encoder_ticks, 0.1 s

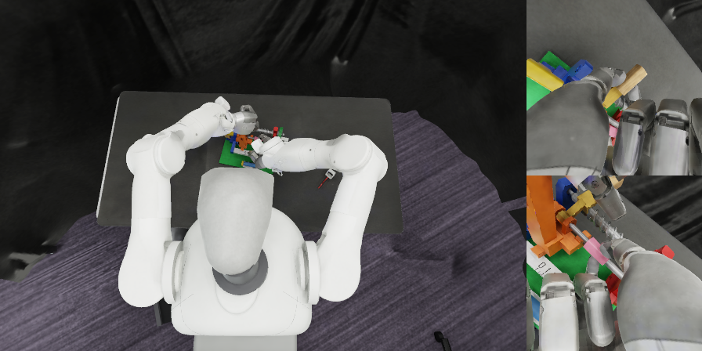R joints 105 -22 -46 94 128 -18 22, 499 -54 81, 85 40 -35, 44 -16 89, 11, tips -35 -89 192, -34 -106 192, -17 -77 100, 3 -78 93, 23 -84 83. L joints 109 -2 -66 61 -141 -36 -7, 577 -12 102, 71 -15 -69, -21 -98 0, 12, tips -41 84 194, -40 105 194, -20 75 101, 1 77 96, 18 80 85. Camera -9 -42 1240, 30 -2 -95, -2 -100 1
3242,1795,1525,3113,3510,1839,2299,11,-35,-89,192,-34,-106,192,-17,-77,100,3,-78,93,23,-84,83,3283,2029,1293,2742,444,1634,1973,12,-41,84,194,-40,105,194,-20,75,101,1,77,96,18,80,85

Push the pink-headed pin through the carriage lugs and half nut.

3245,1796,1526,3118,3515,1842,2312,0,-35,-89,192,-34,-107,192,-17,-77,100,3,-78,93,23,-84,83,3283,2028,1295,2743,444,1629,1969,0,-41,84,194,-40,105,194,-20,75,101,1,77,96,18,80,85
